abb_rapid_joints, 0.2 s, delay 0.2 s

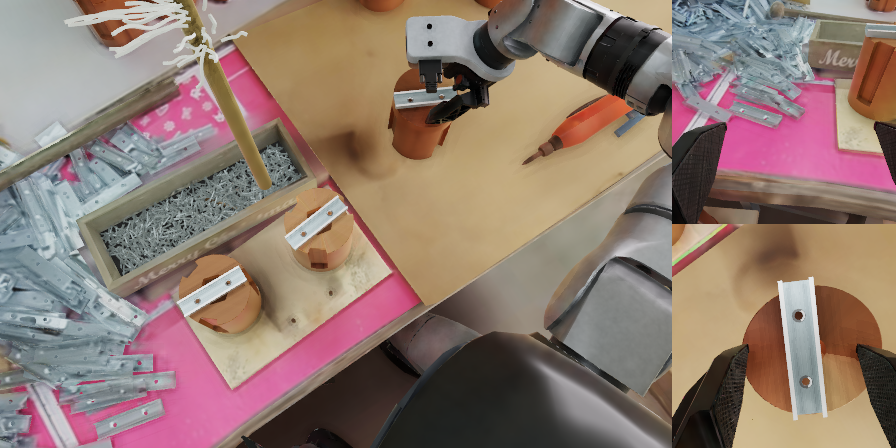R joints -7 -86 13 9 45 29 50, 241 -321 112, 35 30 -89, 62 -79 -2, 59. L joints 53 19 -8 -41 -7 -6 -1, 163 150 125, 95 -12 -31, -13 -99 -2, 82. Camera 119 16 756, 17 -21 -96, -79 -62 0
T_ROB_R: MoveAbsJ [-7.0,-85.6,13.0,9.3,44.8,28.7,50.1], vmax, fine, tool0;
T_ROB_R: g_MoveTo 59.3;
T_ROB_L: MoveAbsJ [53.3,18.7,-8.3,-41.3,-7.1,-6.1,-1.2], vmax, fine, tool0;
T_ROB_L: g_MoveTo 82.2;

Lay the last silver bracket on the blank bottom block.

T_ROB_R: MoveAbsJ [35.3,-94.8,-19.2,11.8,58.0,12.4,54.8], vmax, fine, tool0;
T_ROB_R: g_MoveTo 60.2;
